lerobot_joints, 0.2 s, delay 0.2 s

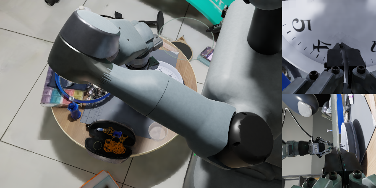R joints -143 37 47 85 102 -23 -85, 128 -389 88, 76 64 0, 0 0 -100, 2. L joints 128 91 -79 -107 -70 39 26, 305 -60 47, -1 0 -100, -87 50 0, 3. Camera 108 478 1016, 17 -47 -87, -94 -33 0
{"right_j1.pos": -143.3, "right_j2.pos": 37.2, "right_j3.pos": 47.3, "right_j4.pos": 85.0, "right_j5.pos": 101.9, "right_j6.pos": -23.0, "right_j7.pos": -85.1, "right_grip.pos": 2, "left_j1.pos": 128.4, "left_j2.pos": 90.9, "left_j3.pos": -78.8, "left_j4.pos": -106.6, "left_j5.pos": -70.2, "left_j6.pos": 39.4, "left_j7.pos": 26.1, "left_grip.pos": 3}

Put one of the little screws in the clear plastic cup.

{"right_j1.pos": -143.3, "right_j2.pos": 37.2, "right_j3.pos": 47.3, "right_j4.pos": 85.0, "right_j5.pos": 101.9, "right_j6.pos": -23.0, "right_j7.pos": -85.1, "right_grip.pos": 0, "left_j1.pos": 121.5, "left_j2.pos": 86.4, "left_j3.pos": -77.5, "left_j4.pos": -119.1, "left_j5.pos": -90.8, "left_j6.pos": 42.1, "left_j7.pos": 10.1, "left_grip.pos": 0}
